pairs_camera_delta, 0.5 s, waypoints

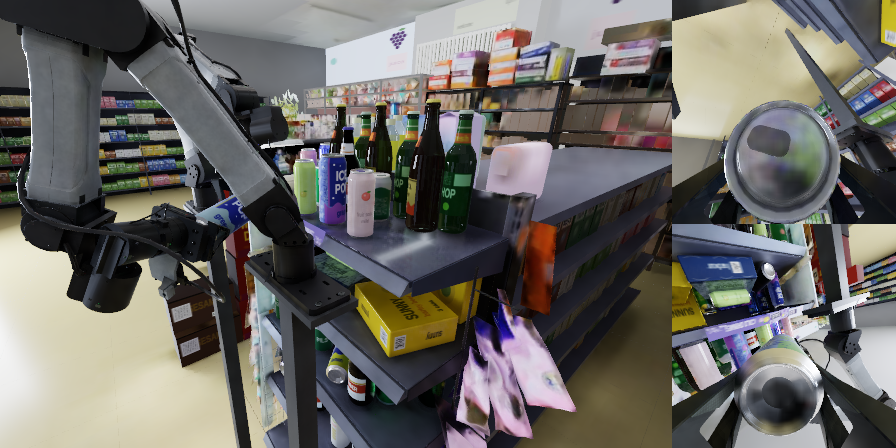R -241 7 574, 26 -10 96, -92 -34 21, 65. L -208 -32 655, -5 99 -10, 92 1 -38, 65. Camera 482, 0 -94 -34

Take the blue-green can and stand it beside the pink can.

R: position x=+0 y=+0 z=+0 rotation rx=+0.1 ry=+0.1 rz=-0.2 grip=+29 | L: position x=+0 y=+0 z=+1 rotation rx=+0.2 ry=-0.3 rz=-0.6 grip=-42
